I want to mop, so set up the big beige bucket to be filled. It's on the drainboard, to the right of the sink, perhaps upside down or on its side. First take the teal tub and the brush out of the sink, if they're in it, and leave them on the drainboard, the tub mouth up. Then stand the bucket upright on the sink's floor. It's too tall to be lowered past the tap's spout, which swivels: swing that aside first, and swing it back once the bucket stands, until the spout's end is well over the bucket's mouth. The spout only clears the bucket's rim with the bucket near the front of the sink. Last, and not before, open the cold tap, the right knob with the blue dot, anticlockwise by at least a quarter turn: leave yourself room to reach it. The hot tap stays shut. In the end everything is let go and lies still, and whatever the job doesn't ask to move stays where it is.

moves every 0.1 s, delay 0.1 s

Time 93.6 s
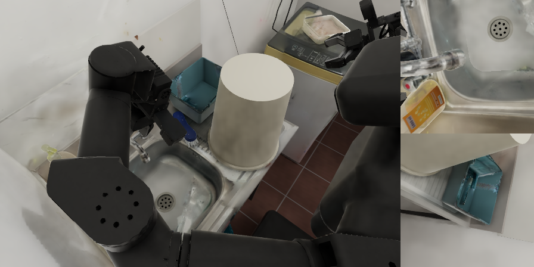C554 R604629423421557523527499596107e676641354 L456638342463593494435470431055e480581270

L504513510506497501486e499501495
L515505523513494503486e498500491
L518498528515494504489
L519499531516495503493
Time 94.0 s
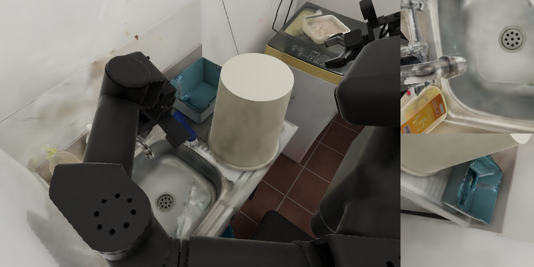C554 R604629423421557523527499596107e676641354 L457642347460591502441476423037e480583268

L516500533515494504500
L514500534515493505500
L511500536516493505506
L509500536515493505506
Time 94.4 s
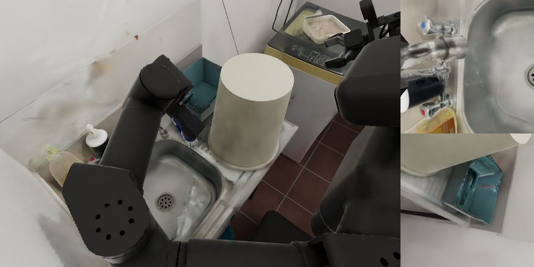C554 R604629423421557523527499596107e676641354 L461642360451586517452490413034e479587268

L510495525511495504527
L514489514507498503524
L523472501503500501540
L530458491501500500540
